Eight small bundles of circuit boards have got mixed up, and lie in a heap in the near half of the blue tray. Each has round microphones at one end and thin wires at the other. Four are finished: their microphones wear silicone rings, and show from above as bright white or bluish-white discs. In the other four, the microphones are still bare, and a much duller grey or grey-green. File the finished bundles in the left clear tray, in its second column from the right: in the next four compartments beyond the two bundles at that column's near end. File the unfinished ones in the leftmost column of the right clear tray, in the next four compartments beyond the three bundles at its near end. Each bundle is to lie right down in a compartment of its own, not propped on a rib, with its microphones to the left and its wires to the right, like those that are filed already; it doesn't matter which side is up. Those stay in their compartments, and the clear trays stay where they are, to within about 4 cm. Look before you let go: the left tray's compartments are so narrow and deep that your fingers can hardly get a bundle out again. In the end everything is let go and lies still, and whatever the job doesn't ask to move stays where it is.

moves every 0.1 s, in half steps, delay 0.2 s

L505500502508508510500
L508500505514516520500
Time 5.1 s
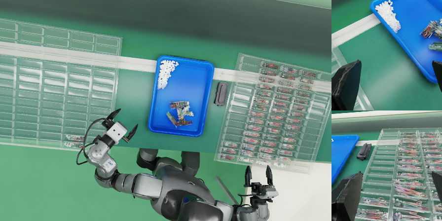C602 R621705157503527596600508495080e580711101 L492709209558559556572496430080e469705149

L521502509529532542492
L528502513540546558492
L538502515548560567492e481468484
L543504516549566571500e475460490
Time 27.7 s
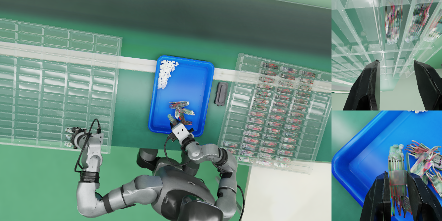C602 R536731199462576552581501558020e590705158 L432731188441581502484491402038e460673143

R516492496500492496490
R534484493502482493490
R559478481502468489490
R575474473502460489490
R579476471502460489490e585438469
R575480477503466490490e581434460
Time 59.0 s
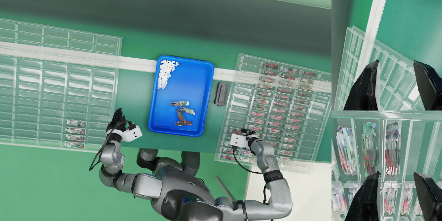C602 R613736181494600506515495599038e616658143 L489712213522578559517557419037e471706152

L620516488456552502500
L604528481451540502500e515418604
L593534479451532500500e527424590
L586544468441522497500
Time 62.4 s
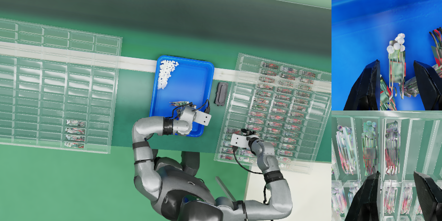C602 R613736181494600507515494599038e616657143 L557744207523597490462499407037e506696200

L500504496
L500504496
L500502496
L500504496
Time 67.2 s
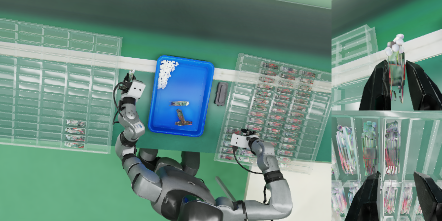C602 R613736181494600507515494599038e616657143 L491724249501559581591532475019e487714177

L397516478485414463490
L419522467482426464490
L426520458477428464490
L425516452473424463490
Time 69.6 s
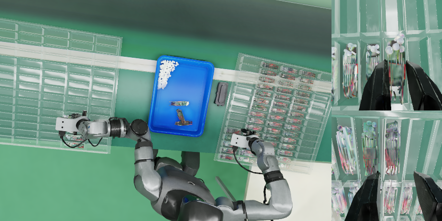C602 R613736181494600507515494599038e616657143 L432736204442581511519501598019e499699198

hold
hold
hold
L499506498499498503490
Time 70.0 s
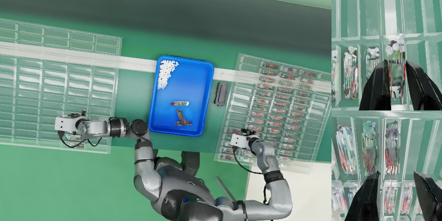C602 R613736181494600507515494599038e616657143 L432736204442580511520501598019e499699198

L499510498
L500516500
L501520504
L501520502
L501520502503498501490
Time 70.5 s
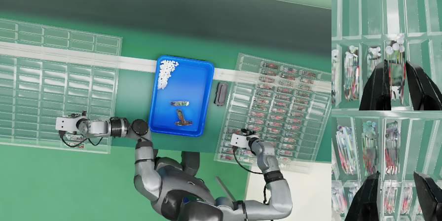C602 R613736181494600507515494599038e616657143 L432737203440580509519503598019e500700198

L501516504
L501512504
L501506502
L501506504
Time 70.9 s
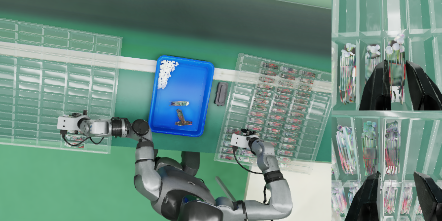C602 R613736181494600507515494599038e616657143 L432740203440579509518503598019e501701197

L501504504
L501504502
L501504502
L501504502
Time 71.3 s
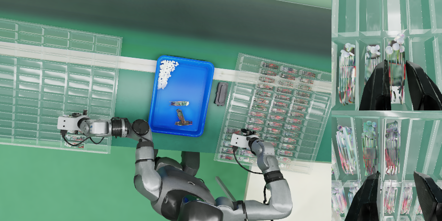C602 R613736181494600507515494599038e616657143 L431740203440579509518502598019e501701197

hold
hold
hold
hold
R483490496496488500500 L509500501
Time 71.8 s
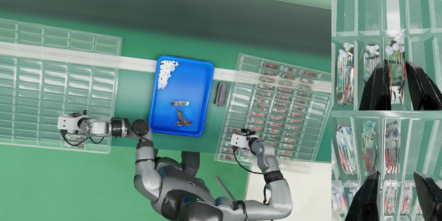C602 R613736181494600507515494599038e616657143 L432741204440579510518502598019e501701197

R466480494493478498500 L515500501
R444462505490454485500 L514496499
R432452514487438471500 L509496501
R443458559505450453500 L504496500
R462468594528470444500 L503496501
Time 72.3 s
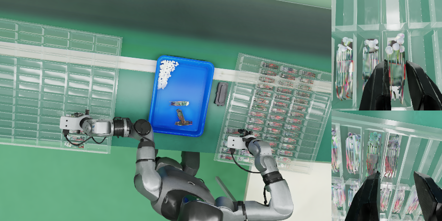C602 R607731182498600503497497600038e614654145 L434741203440579510518502598019e503701197

R481482611559500460500e474518560 L500496500500500500514
R492484611580516480500e496544534 L500496500500500500506
R474490581585530508500 L500482500
R447486562579534527500 L500466500
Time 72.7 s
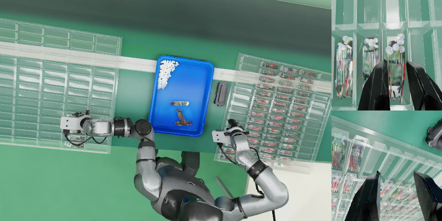C602 R599727196522595522478483596038e608654157 L434741203440579510518502598024e503701197

R410492529558534548500 L500458500
R386488516544530558500 L499456498
R370486508531528567500 L499472498500498500513
R368486502524530572500 L501486497500498500513
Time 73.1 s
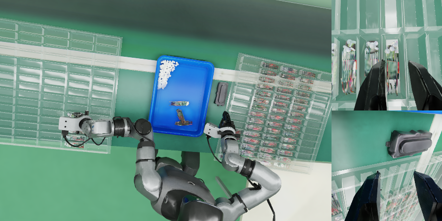C602 R588730204514584553506446584038e610670158 L434736204440579510518501598025e502700198

R378486500517538577500 L502496499500500500507
R388486499511544577500
R410492494500556577500 Le505488507
R418500487492562578500 Le505486509
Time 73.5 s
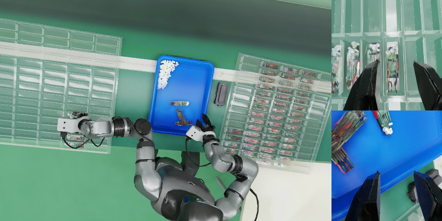C602 R563731203488578561547450573038e602695157 L434733204440579510518501598037e502698199

R446506482483564567500
R466504483481562555500e444546460 L497502497
R482502486482546537500e481518478
R485502482485530527500
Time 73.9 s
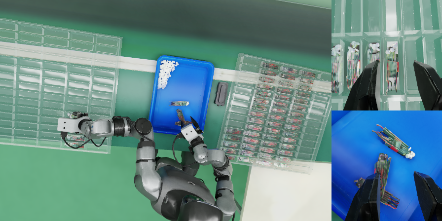C602 R550732201479574564586484548038e587712150 L434733204440579510518502598037e502697199

R481500484491512516500
R485498489497504508500
R484494493
R484496493
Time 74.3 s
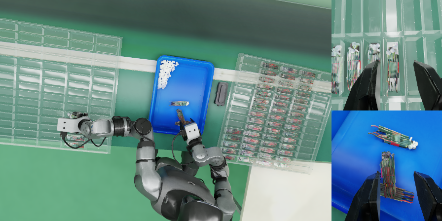C602 R550733199482577562595499530038e585714147 L434733204440579510518502598037e502697200

R484494493501494504500
R484494493501494504500
R489496494
R492498497
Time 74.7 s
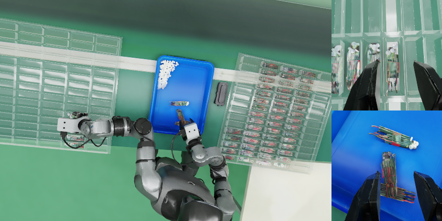C602 R549733199481577562595499530038e585714147 L434733204440579510518502598037e502697200

R495498498
hold
hold
hold
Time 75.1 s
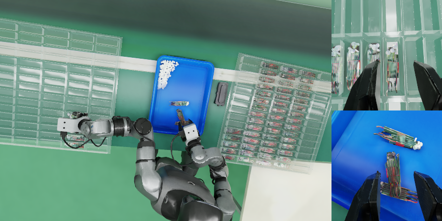C602 R547733199479576561595500532038e585714147 L434733204440579510518502598037e502697200

hold
R499508503488498496500
R498514505476498492500
R498524505469496491500
R499530503467498492500e518464547
